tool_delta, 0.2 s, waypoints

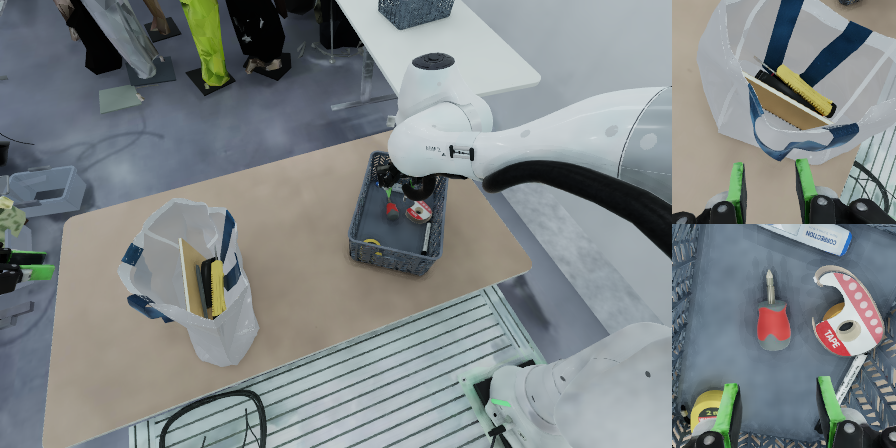R 158 648 483, 0 100 0, 100 0 9, 47. L -455 435 187, 47 81 36, 77 -17 -62, 33. Camera 774, -1 86 51, 100 1 0

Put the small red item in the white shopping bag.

R500499540500500500501 L500500500500500500501
